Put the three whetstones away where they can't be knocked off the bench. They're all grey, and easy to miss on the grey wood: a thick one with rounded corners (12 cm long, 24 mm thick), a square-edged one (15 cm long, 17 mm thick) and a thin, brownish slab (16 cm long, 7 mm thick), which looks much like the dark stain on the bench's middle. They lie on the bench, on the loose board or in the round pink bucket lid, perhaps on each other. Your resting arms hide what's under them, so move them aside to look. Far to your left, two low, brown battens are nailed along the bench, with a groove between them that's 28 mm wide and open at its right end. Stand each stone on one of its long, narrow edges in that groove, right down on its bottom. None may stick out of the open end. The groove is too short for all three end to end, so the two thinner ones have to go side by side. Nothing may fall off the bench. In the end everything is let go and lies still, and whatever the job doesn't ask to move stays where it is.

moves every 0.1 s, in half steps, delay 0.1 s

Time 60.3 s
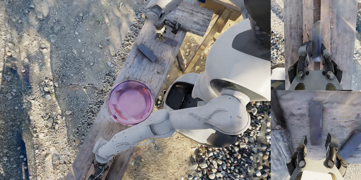C580 R551768388534593485463499407065e582654403 L448767174475578442409502542026e535704241

L502506505
L502508505
L502508505
L502506505
L502506505
L502508505
L502508505
L502506505
L502506505
L502506505
L502506505
L502508505
L502506505
L502506504
L502506504
L502506505
L502506505
L502506504
L502506504
L502506504
L502506504
L503506503
L500500500
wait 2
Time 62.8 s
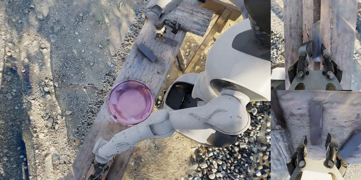C580 R551768388534593485463499407065e582655403 L448767174475578443409501542026e535703241

hold
R498504501
R498508501
R500510500500498500500
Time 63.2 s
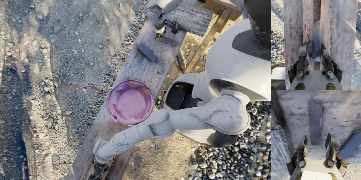C580 R550769389534593485463499407065e582655403 L448767174475578443409502542026e534703241

R503510501
R501512502
R500516500
R500514500
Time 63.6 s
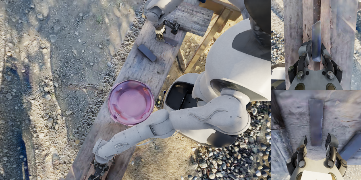C580 R550771389534593486464499407065e582657402 L448767174475578443409502542026e534703241

R502514499
R502514499
R502512499
R500510500
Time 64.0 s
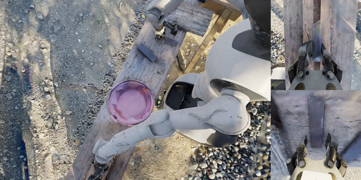C580 R551774389534593486464499407065e581659402 L448767174475578443409502542026e534703241

R500510500
R502510499
R502510499
R500510500
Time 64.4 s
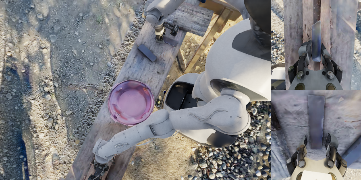C580 R551775389534593486464499407065e581660401 L448767174475578443409502542026e534703241

R499510498
R500500500
hold
R500498500
